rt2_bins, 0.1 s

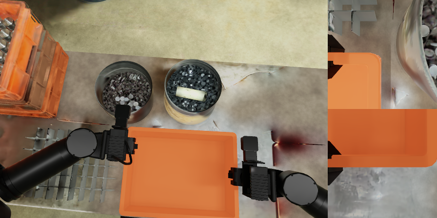R 284 -234 100, 8 0 -100, -3 -100 0, 11. L 372 160 99, 7 0 -100, -3 -100 0, 11. Camera 279 23 960, 27 1 -96, 3 -100 0

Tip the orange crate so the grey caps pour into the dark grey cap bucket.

0 128 128 128 128 128 128 132 128 128 128 128 128 128 133
